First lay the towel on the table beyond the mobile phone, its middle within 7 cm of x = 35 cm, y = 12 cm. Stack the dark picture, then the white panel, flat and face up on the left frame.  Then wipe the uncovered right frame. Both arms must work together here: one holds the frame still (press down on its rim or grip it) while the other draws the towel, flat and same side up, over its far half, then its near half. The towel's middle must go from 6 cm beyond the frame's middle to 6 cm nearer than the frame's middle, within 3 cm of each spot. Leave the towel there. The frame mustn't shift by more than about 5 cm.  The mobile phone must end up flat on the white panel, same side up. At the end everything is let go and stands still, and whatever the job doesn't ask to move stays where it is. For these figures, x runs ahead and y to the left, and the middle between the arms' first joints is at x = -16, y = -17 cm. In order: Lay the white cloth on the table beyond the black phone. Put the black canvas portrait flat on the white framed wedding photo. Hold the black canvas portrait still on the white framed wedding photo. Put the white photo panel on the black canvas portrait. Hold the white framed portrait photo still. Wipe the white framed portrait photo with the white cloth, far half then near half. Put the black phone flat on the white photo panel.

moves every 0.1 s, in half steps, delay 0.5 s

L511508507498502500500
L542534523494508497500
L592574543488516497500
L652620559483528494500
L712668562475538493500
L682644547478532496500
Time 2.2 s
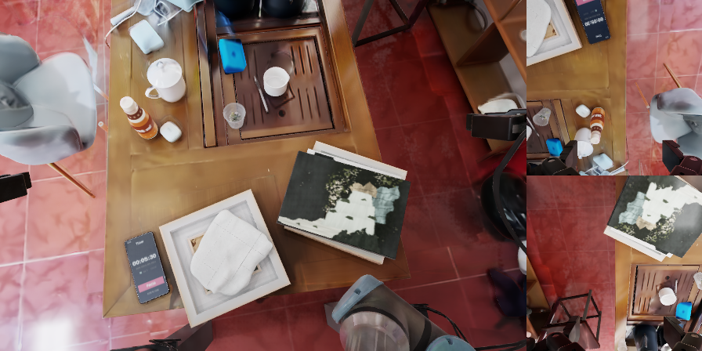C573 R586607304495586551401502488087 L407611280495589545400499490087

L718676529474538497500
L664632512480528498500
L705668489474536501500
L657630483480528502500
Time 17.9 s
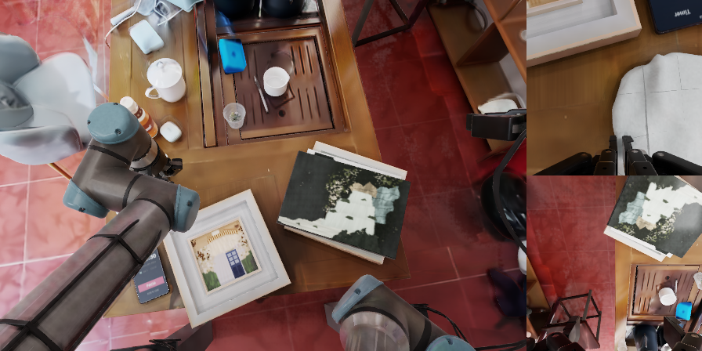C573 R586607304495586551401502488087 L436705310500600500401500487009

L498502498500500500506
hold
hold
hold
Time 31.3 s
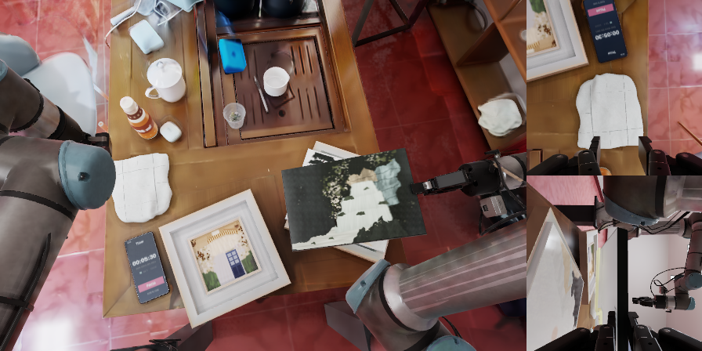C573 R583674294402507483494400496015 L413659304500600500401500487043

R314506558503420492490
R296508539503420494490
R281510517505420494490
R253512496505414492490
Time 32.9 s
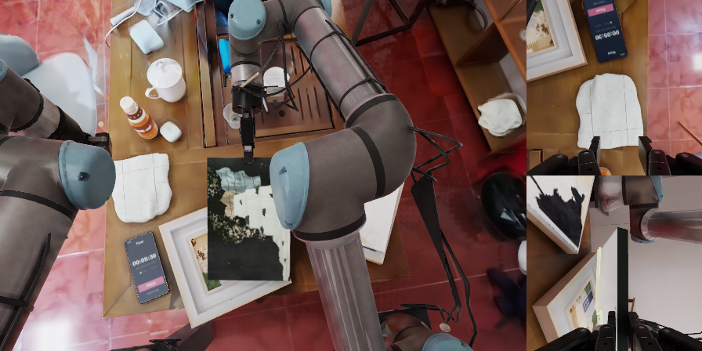C573 R489677309508521403500402479015 L413659304500600500401500487043

R473506473500490500490
R485504486
R495502493
R498502496
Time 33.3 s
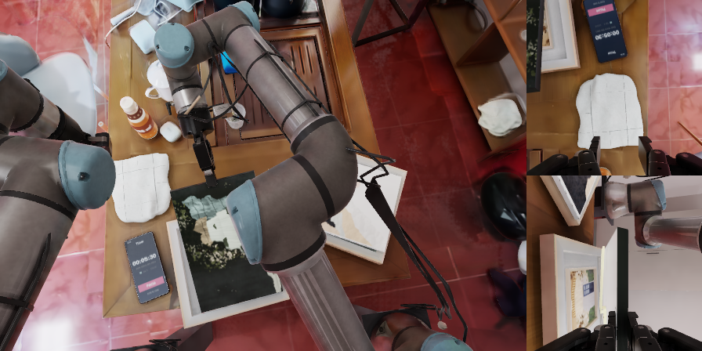C573 R472679297527524407504403476015 L413659304500600500401500487043

hold
hold
hold
hold
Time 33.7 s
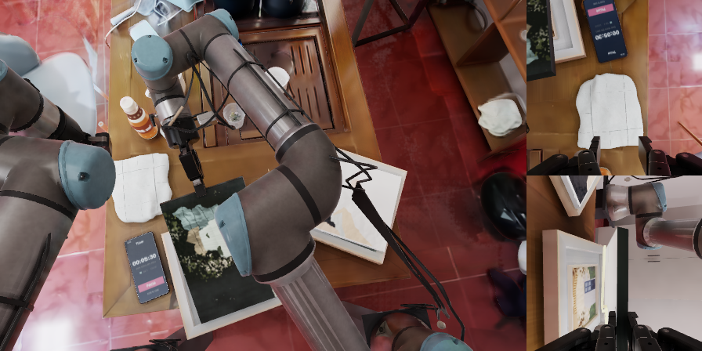C573 R466679291534524409505403476014 L413659304500600500401500487043

R500512502502500500490
R500524502506500501490
R500534502508500501490
R500542502510500503490
R500542500510500503490
R500544500510500503490
R500546500510500503490
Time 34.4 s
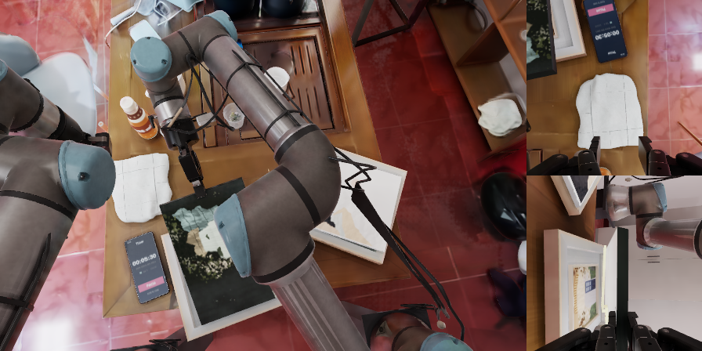C573 R466680291535524409505403476014 L413659304500600500401500487043

R500544502510500503490
R500534502510500503490
R500532502510500503490
R500530502508500503490
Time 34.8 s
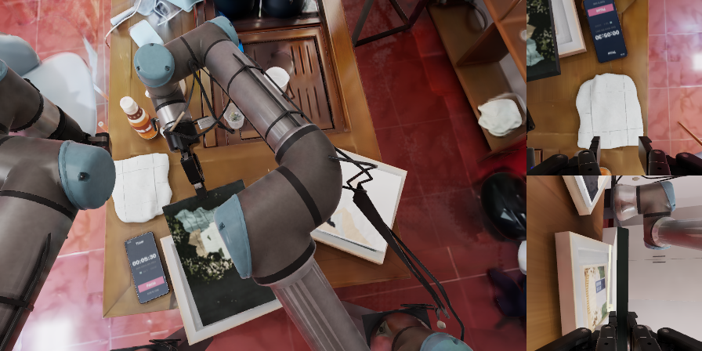C573 R466685291534527410506404473014 L413659304500600500401500487043

R498528502508500503490
R498526502508500503490
R498526502508500503490
R500524502506500503490
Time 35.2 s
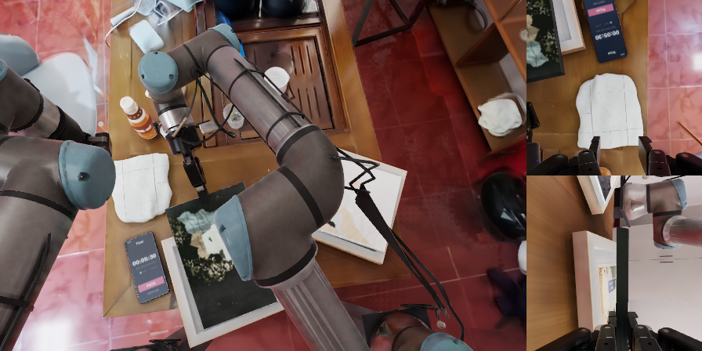C573 R466690291534531411507405470015 L413659304500600500401500487043

R500522502506500501490
R500520502
R500518502506500501490
R500516502
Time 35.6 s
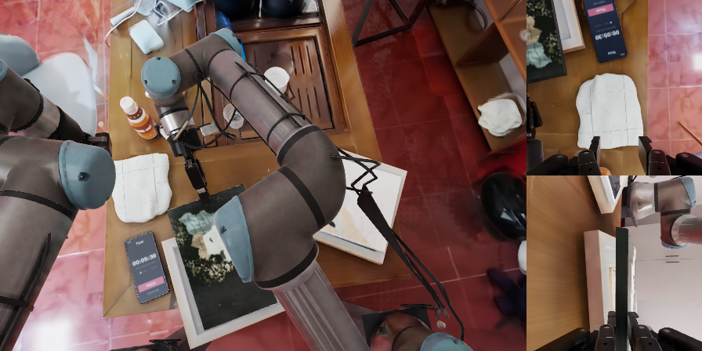C573 R466694291534534412509406467016 L413659304500600500401500487043

R500514502
R498512502504500502490
R498510502
R498508502
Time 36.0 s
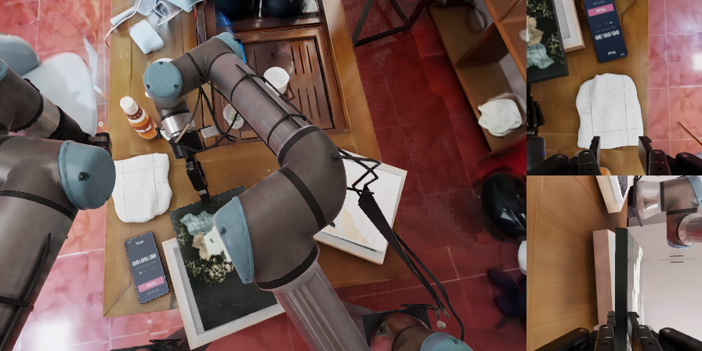C573 R466697291534535413509407466016 L413659304500600500401500487043

R498508502504500502490
R498506502
R500508502
R500506502
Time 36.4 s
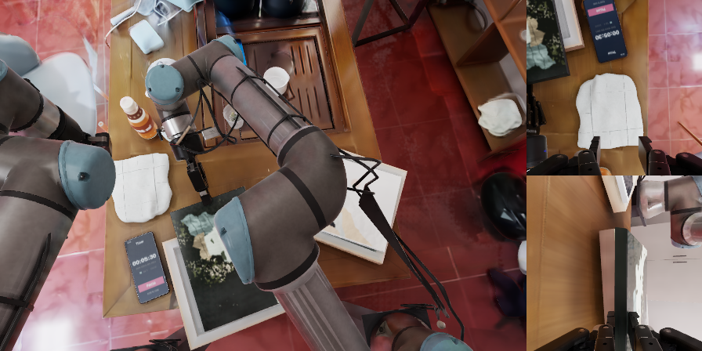C573 R466699291534537413509407464017 L413659304500600500401500487043

R500506502
R500506502504500500490
R500506502
R500506502
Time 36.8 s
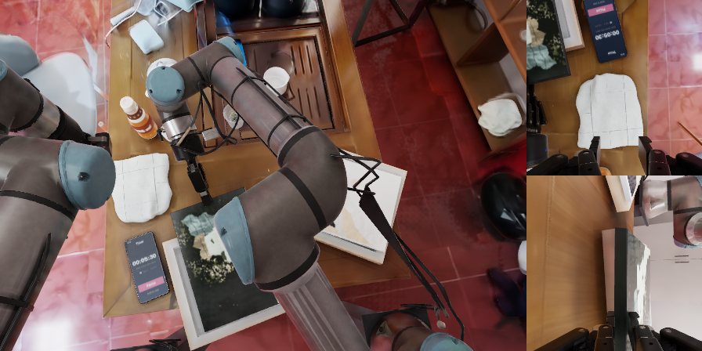C573 R466701291534538414510407464017 L413659304500600500401500487043

R498506502
R498506502
R498506502504500500490
R498506502
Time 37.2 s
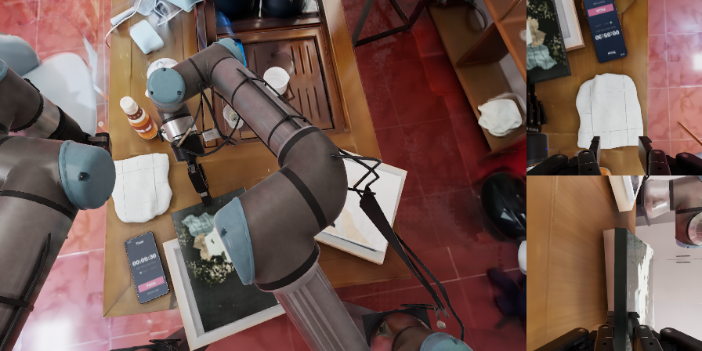C573 R466702291533538414510408463018 L413659304500600500401500487043

R500506502
hold
hold
hold
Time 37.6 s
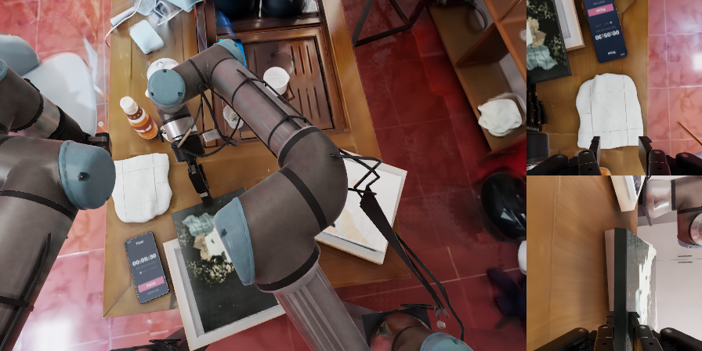C573 R466702291533539414510408462018 L413659304500600500401500487043

hold
hold
R498498502500500500517
R498498502500500500517
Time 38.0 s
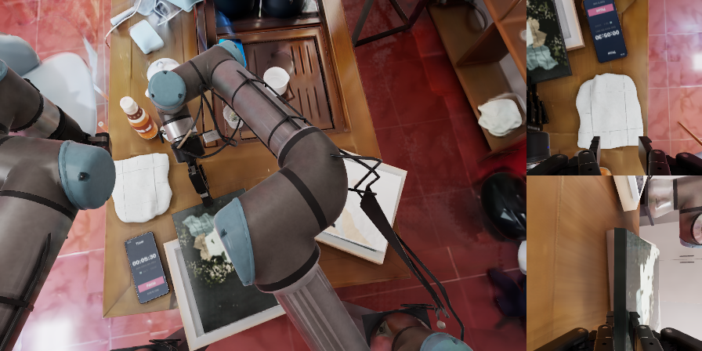C573 R466703291533540415511408461018 L413659304500600500401500487043

R498498502500500500517
R500498502500500500517
R500500500500500500508
hold
hold
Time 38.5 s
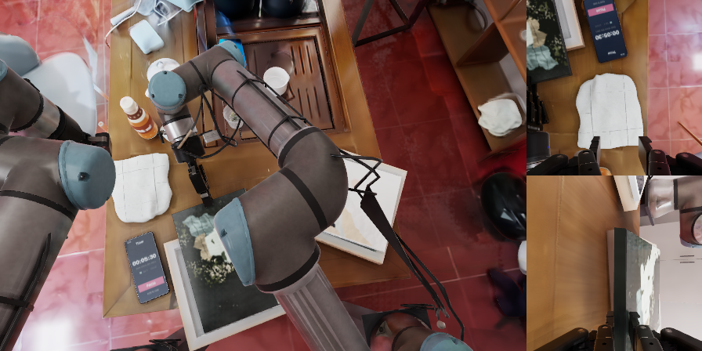C573 R466704291533540415511408461018 L413659304500600500401500487043

hold
hold
hold
hold
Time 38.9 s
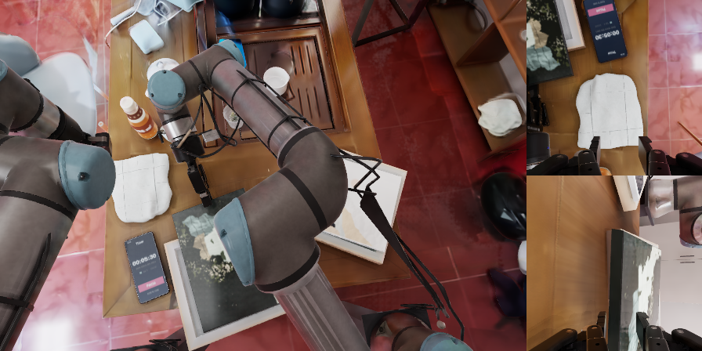C573 R466703291534540415511408461035 L413659304500600500401500487043

hold
R497494510
R492486519
R489480529
R488478535
R486458539
R485440541
R488448531
R494460521
R497476512
R499488506
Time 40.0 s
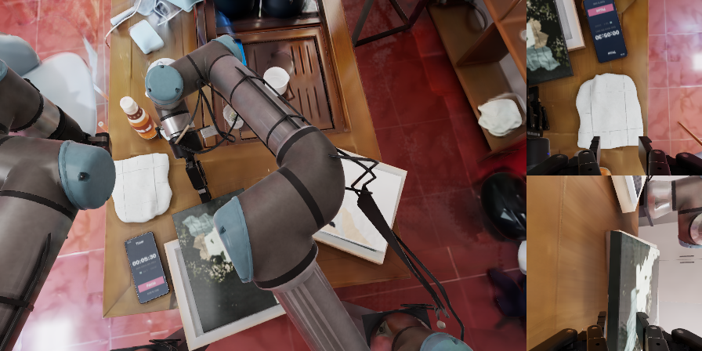C573 R465701294534540415511408461035 L413659304500600500401500487043

R500494504
hold
hold
hold
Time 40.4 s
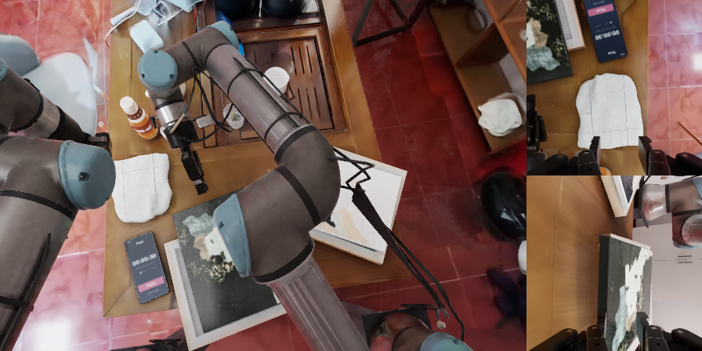C573 R463696298534540415511408461035 L413659304500600500401500487043

hold
hold
hold
R503512494502500500500
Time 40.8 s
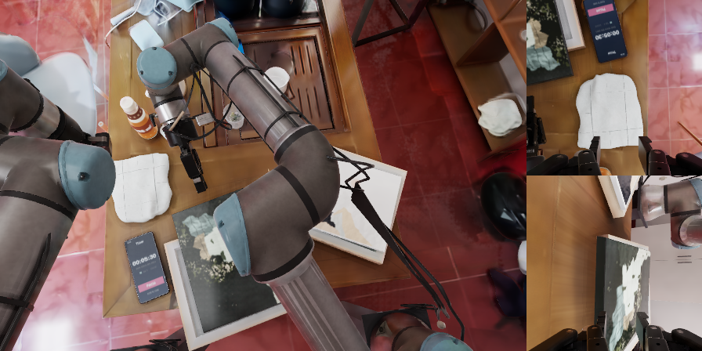C573 R463694298534540415511408461035 L413659304500600500401500487043

R505520491
R507526489504500498500
R508526487
R508526487506500499500
R508526487
R508524487
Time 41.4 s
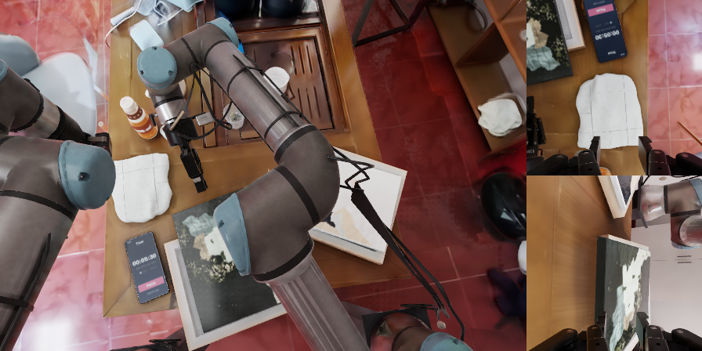C573 R463694298534540415511408461035 L413659304500600500401500487043

R505516491
R505514491504500498500
R503512490
R503512490
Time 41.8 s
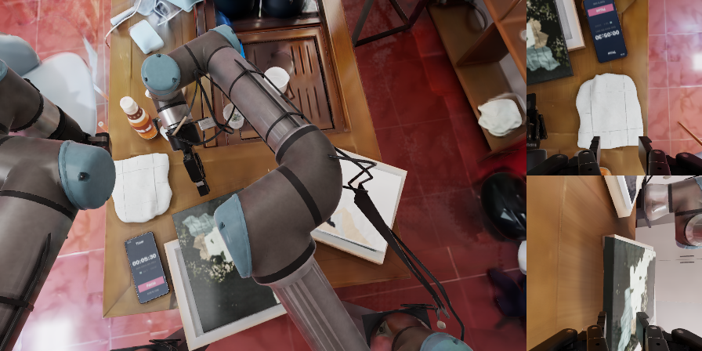C573 R464699297534541415510409460035 L413659304500600500401500487043

R503512490
R503510490
R503508492
R503504490
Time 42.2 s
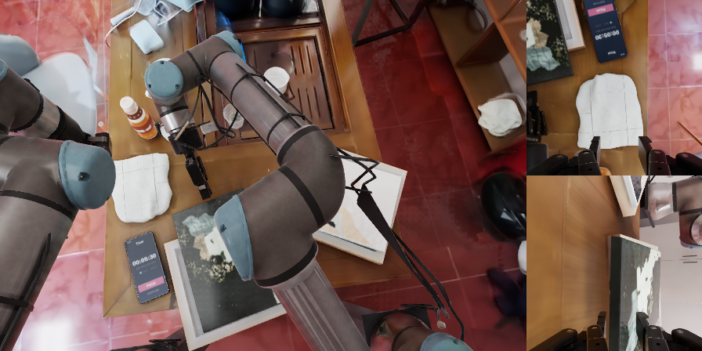C573 R465701296534542416510409459035 L413659304500600500401500487043

R503502490
R503502490
R503502490
R501500490
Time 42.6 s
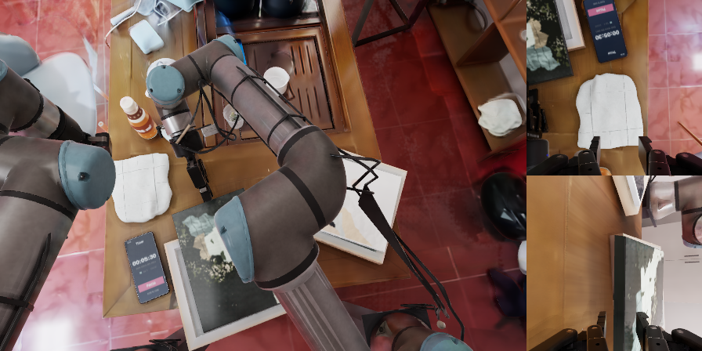C573 R466703295534543416509410458035 L413659304500600500401500487043

R501500490
R501500492
R501500492
R501500492
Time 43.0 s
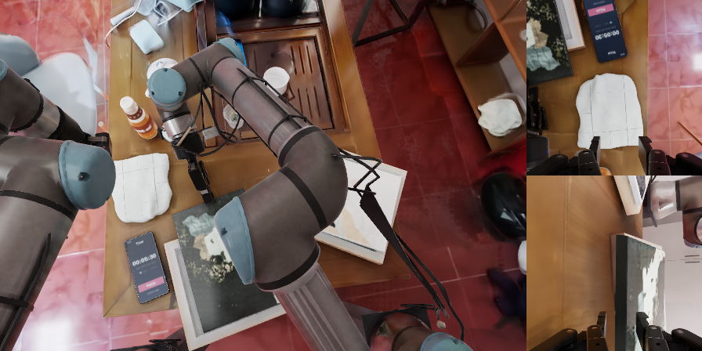C573 R466704294534543416509410458035 L413659304500600500401500487043

R501500492
R501498492
R501498492
R501498492
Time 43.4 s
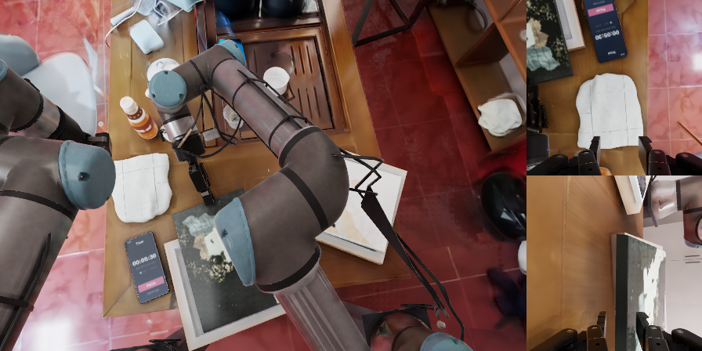C573 R467705293534543416509410458035 L413659304500600500401500487043

R501500492
R501500492
R499500492
R499498494
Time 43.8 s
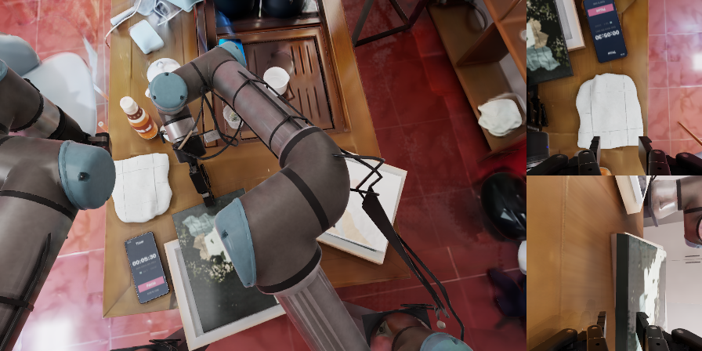C573 R467705292534543416509410458035 L413659304500600500401500487043

R498498496
R498496498
R498496498
R498496498
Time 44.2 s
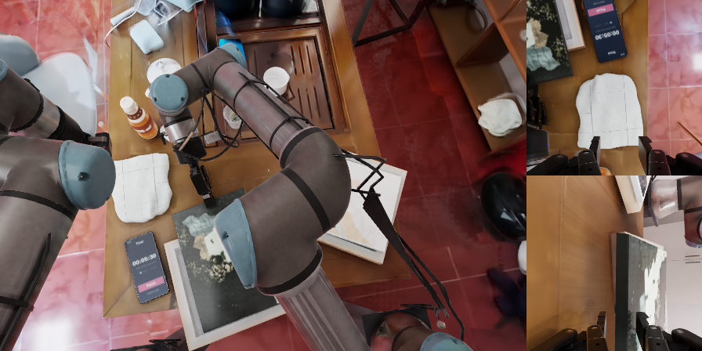C573 R467705291534543416509410458035 L413659304500600500401500487043

hold
hold
hold
hold
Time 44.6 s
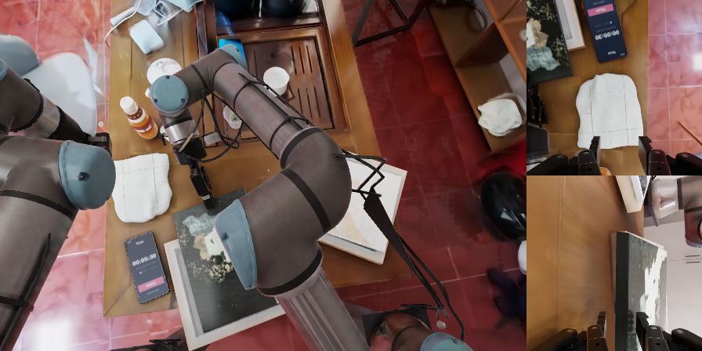C573 R467706291534543416509410458035 L413659304500600500401500487043

hold
hold
R500502500500500500465
R500502500500500500465
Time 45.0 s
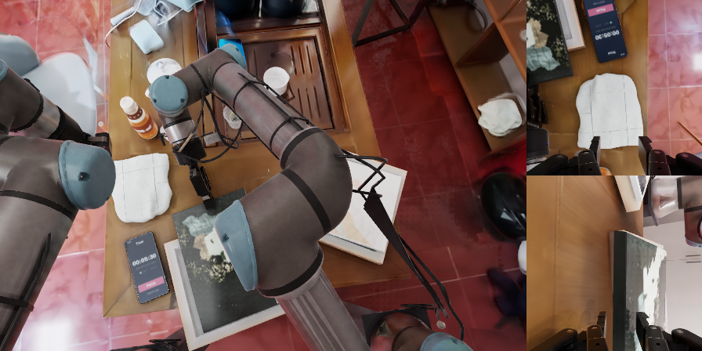C573 R467705290534543416509410458035 L413659304500600500401500487043

R500502500500500500465
R500500500
R500500500500500500478
R500500500500500500478
R500500500500500500478
hold
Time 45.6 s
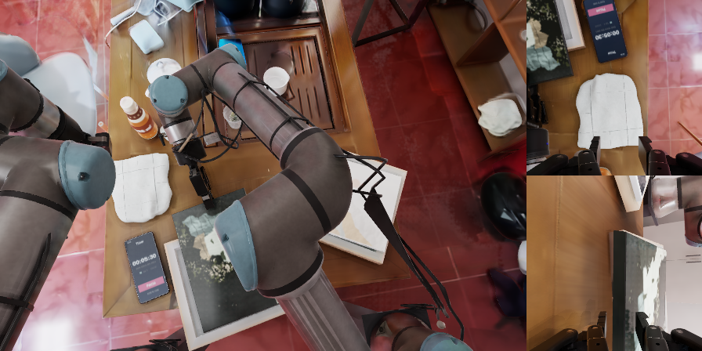C573 R467705290534543416509410458028 L413659304500600500401500487043

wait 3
R500486500496502498490
R500470500492502497490
R500448500485502494490
R502434500479502492490
R502420500475502491480
R502412500473502491481
R500404500473502493482
R500398500474502495483
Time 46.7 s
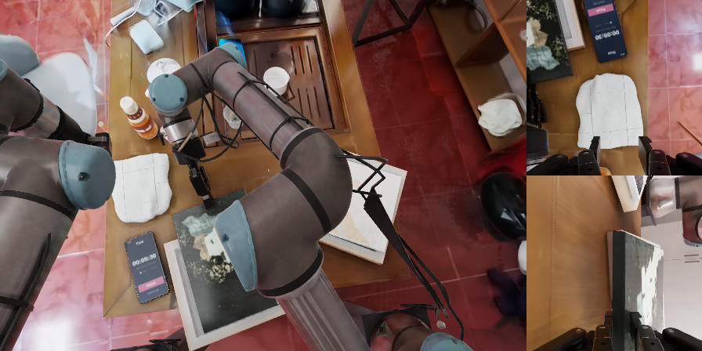C573 R467703290534542416509409459021 L413659304500600500401500487043

R502394502476502497485
R504392502478502498486
R515412506482502498486
R525434509486500498490
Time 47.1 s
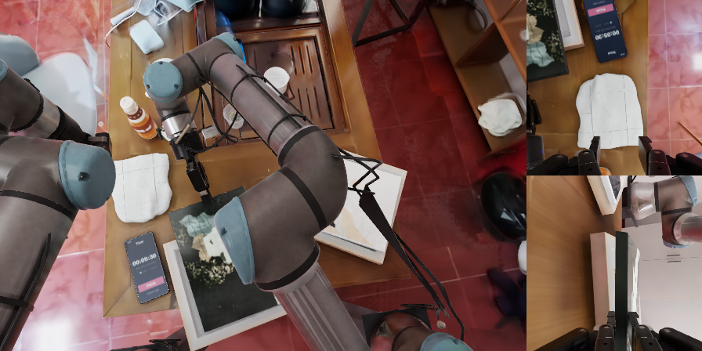C573 R467696290535534412506406466016 L413659304500600500401500487043

R535456512490500499490
R541470515492500499490
R541476515
R543478515
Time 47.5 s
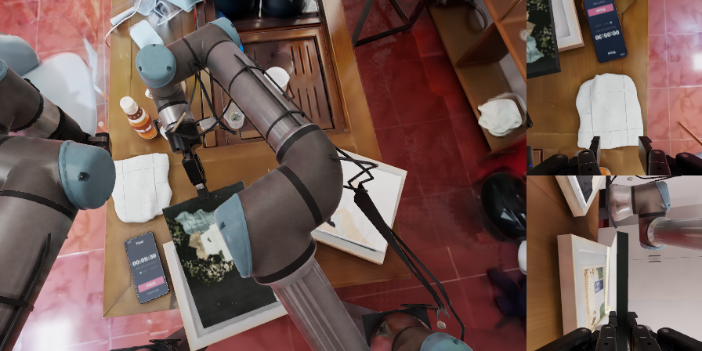C573 R467684290535524409504403476014 L413659304500600500401500487043

R543480515
R543484515496500500490
R541486515
R539488514
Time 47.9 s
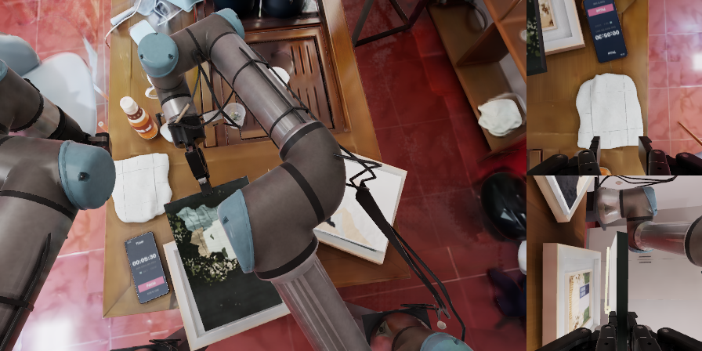C573 R471676292534518408503402481013 L413659304500600500401500487043

R535488512
R531488510
R527490509
R525490509498500498490
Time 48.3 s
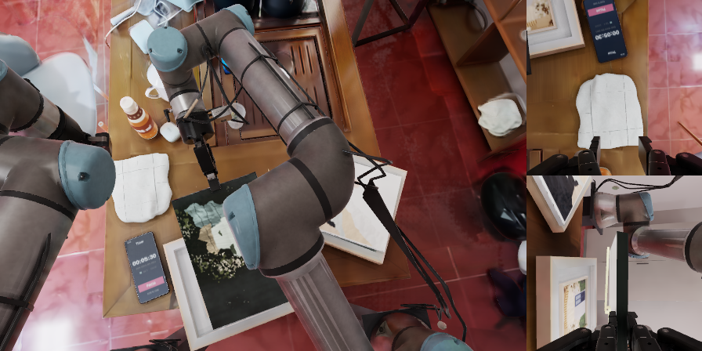C573 R476674293534517408502402483013 L413659304500600500401500487043

R523492509
R521492508
R521490506
R519490506
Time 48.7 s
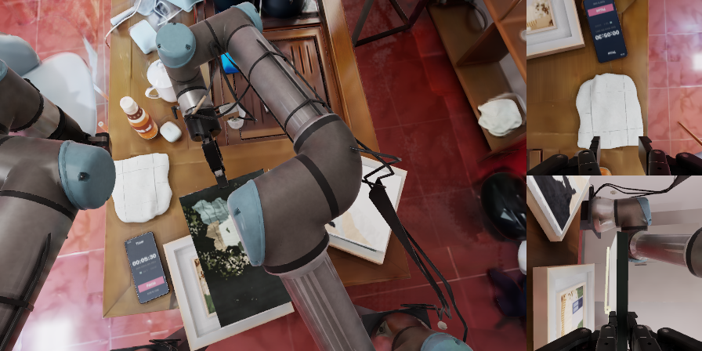C573 R480673295534516407502401484013 L413659304500600500401500487043

R517492506
R515492506
R513494506
R514494504
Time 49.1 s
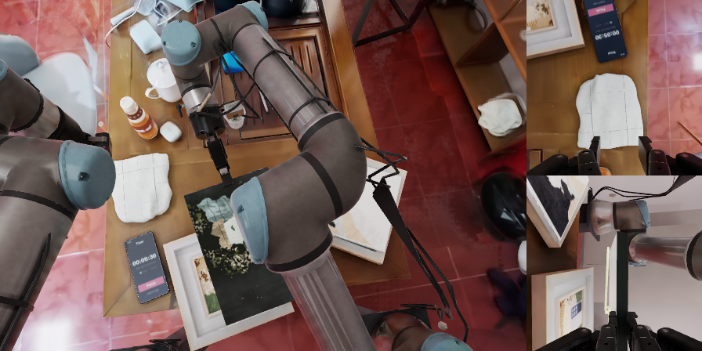C573 R482673296534515407502401484013 L413659304500600500401500487043

R512494503
R512494503
R510494503498500500490
R510494503
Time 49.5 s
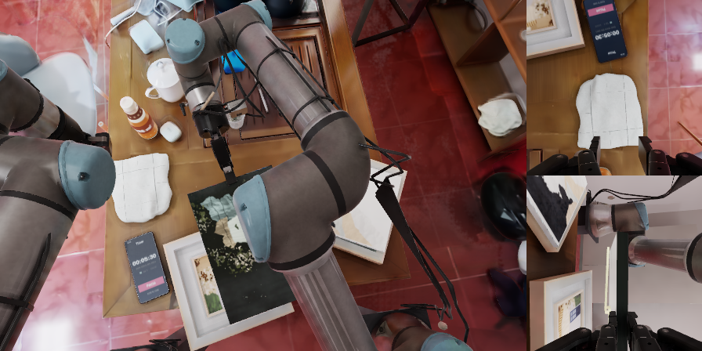C573 R484672296534515407501401485013 L413659304500600500401500487043

R510494503
R510494503
R510494503
R510494503
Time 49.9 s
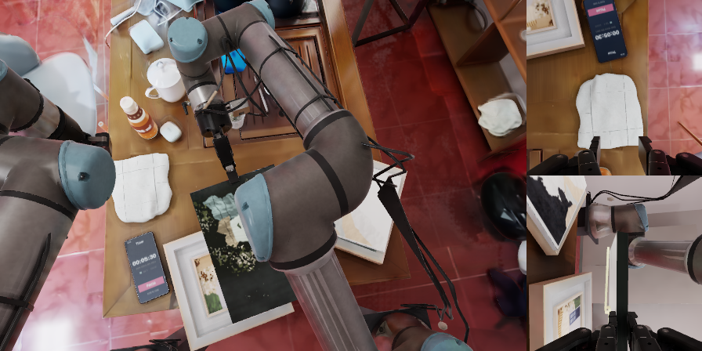C573 R486672297534515407501401485013 L413659304500600500401500487043

R510494503
R510494503
R510494503
R508494503
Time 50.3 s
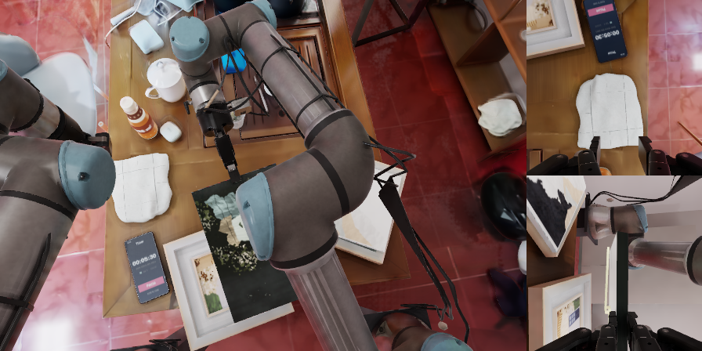C573 R487672297534514407501401485013 L413659304500600500401500487043

R506496501
R504496500
R502496500
R502496500
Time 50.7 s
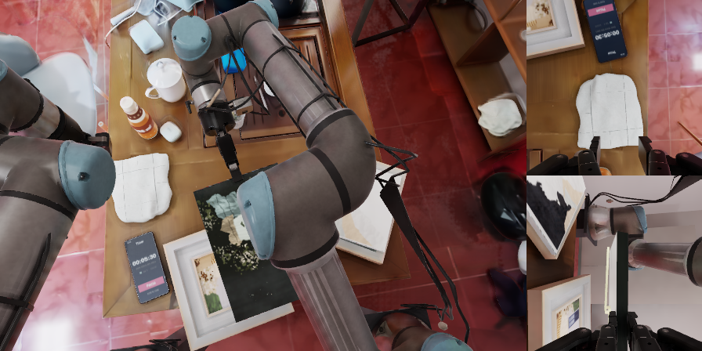C573 R488671298534514407501401485013 L413659304500600500401500487043

hold
hold
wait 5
L509506493
L535516476500496500500
